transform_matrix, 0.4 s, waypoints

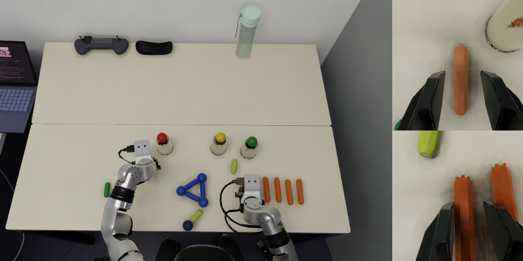R 277 -169 12, 64 -3 -77, -5 -100 1, 28. L 377 162 49, 50 6 -87, 13 -99 1, 35. Camera 39 2 1020, 42 -1 -91, -4 -100 -1
right matrix: 0.771 -0.045 0.636 0.277 -0.032 -0.999 -0.033 -0.169 0.636 0.005 -0.771 0.012; gripper: 0.028
left matrix: 0.859 0.128 0.495 0.377 0.115 -0.992 0.057 0.162 0.499 0.008 -0.867 0.049; gripper: 0.035

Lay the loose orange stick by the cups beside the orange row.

right matrix: 0.759 0.020 0.651 0.264 0.009 -1.000 0.020 -0.174 0.651 -0.009 -0.759 0.055; gripper: 0.027
left matrix: 0.863 0.109 0.493 0.387 0.093 -0.994 0.057 0.164 0.496 -0.003 -0.868 0.013; gripper: 0.034
